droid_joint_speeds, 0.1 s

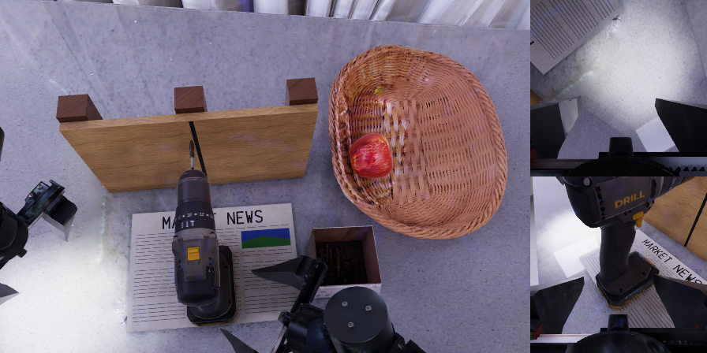R joints 39 89 18 38 -20 171, 233 19 116, 39 78 -49, 87 -48 -7, 83. L joints 7 99 69 -64 1 -50, 282 286 140, -7 0 -100, -85 53 6, 83. Camera 143 0 709, 42 -1 -91, -1 -100 1

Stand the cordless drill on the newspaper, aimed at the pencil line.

done
